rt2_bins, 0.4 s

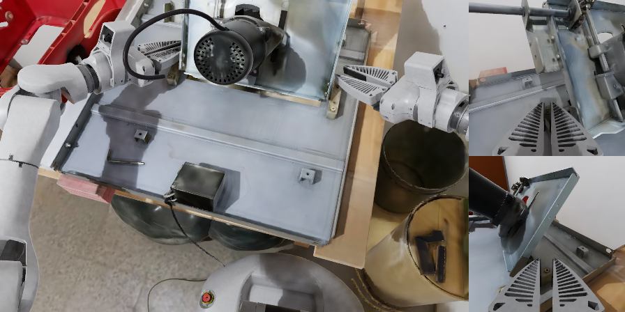R 746 -67 190, 56 75 -36, 80 -60 -1, 21. L 797 316 181, 75 -49 -44, -54 -84 0, 10. Camera 230 29 827, 42 15 -90, 17 -98 -9

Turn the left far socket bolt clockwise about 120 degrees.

0 131 130 122 128 128 128 223 128 128 128 128 128 128 244
